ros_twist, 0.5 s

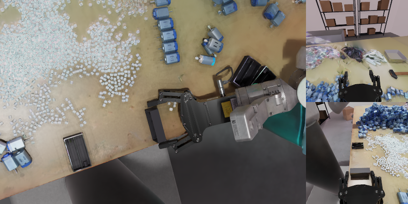R 189 -99 17, 1 90 -44, 100 -1 -1, 69. L 570 232 254, 96 -13 -26, -14 -99 -1, 70. Camera 346 94 694, -16 -26 -95, -27 -91 30

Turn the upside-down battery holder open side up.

right_twist: {linear: {x: -0.001, y: 0.009, z: 0.000}, angular: {x: -0.73, y: 0.01, z: 0.00}}
right_gripper: {position: 0.070}
left_twist: {linear: {x: 0.000, y: 0.000, z: 0.000}, angular: {x: 0.00, y: 0.00, z: 0.00}}
left_gripper: {position: 0.070}
